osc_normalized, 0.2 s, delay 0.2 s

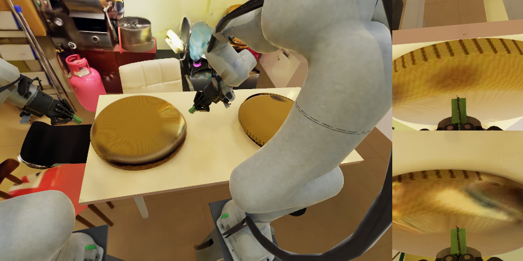R 478 -194 112, -1 61 -80, -100 -6 -3, 0. L 480 295 110, -2 -60 -80, 100 -6 3, 0. Camera -107 -3 713, 60 -23 -77, -23 -97 11

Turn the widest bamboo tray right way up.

[0.000, 0.001, -0.011, 0.008, 0.012, -0.010, 1.00, 0.002, 0.000, -0.008, -0.010, 0.009, 0.004, 0.99]
